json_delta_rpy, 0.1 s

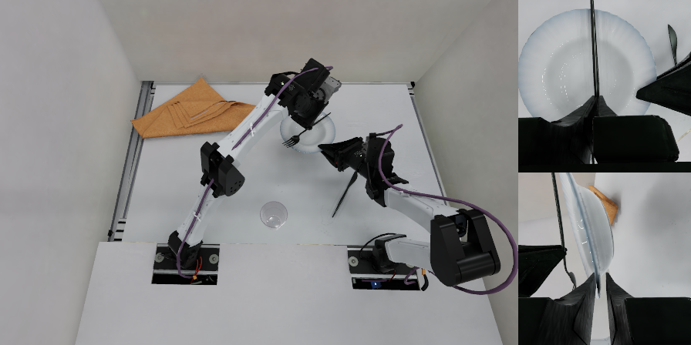R 325 -127 152, 79 53 -32, -27 -17 -95, 10. L 378 -79 198, 36 -44 -82, -72 -69 5, 5. Camera -173 49 929, 46 3 -89, 2 -100 -2

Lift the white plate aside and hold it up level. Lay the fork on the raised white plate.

{"right": {"position": {"x": 0.0, "y": 0.2, "z": 0.8}, "rotation": {"roll": 0.1, "pitch": -0.2, "yaw": 0.0}, "grip": 0.00}, "left": {"position": {"x": 0.2, "y": 0.6, "z": -0.1}, "rotation": {"roll": 0.1, "pitch": -0.2, "yaw": 0.0}, "grip": 0.00}}
